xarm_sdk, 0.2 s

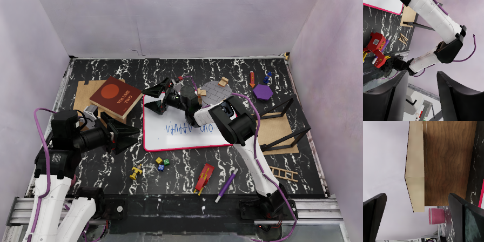R 431 152 106, 41 91 -2, -2 -1 -100, 87. L 171 153 273, 55 -74 -39, 31 -25 92, 42. Camera -168 12 930, 51 -1 -86, 0 -100 1
right.set_servo_cartesian([430.6, 151.9, 105.7, -91.0, 0.9, -24.1])
right.set_gripper_position(807)
left.set_servo_cartesian([170.9, 152.8, 272.8, 112.9, 5.6, 38.8])
left.set_gripper_position(390)

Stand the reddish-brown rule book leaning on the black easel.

right.set_servo_cartesian([429.9, 152.9, 109.4, -89.9, 0.1, -23.6])
right.set_gripper_position(815)
left.set_servo_cartesian([170.7, 152.7, 272.8, 112.9, 5.6, 38.7])
left.set_gripper_position(399)
